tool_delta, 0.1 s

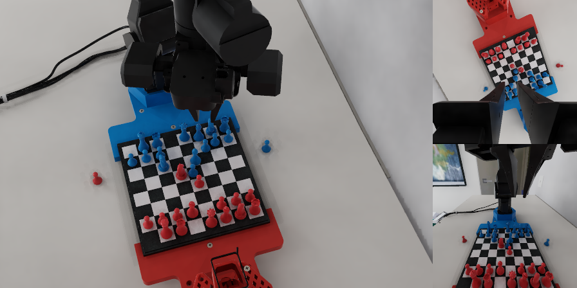R -15 593 445, 2 98 -19, -99 4 11, 16. Camera 766, 0 83 56, 100 0 0

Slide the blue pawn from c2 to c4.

R465511538496482511501
